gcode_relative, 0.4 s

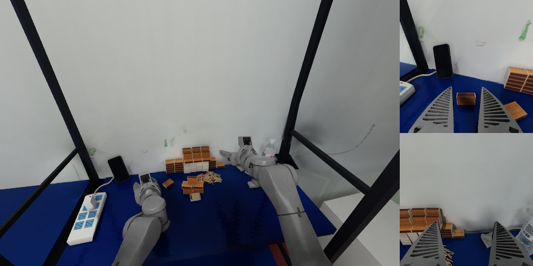R 733 -144 193, 89 8 -44, 9 -100 0, 119. L 624 301 79, 79 43 -43, 48 -88 -1, 61. Base. Camera 54 25 685, 87 0 -49, 1 -100 1

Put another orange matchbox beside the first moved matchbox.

T2 G91 G1 X7.0 Y-38.4 Z7.9 A-1.1 B-0.8 C-4.6 S63.1
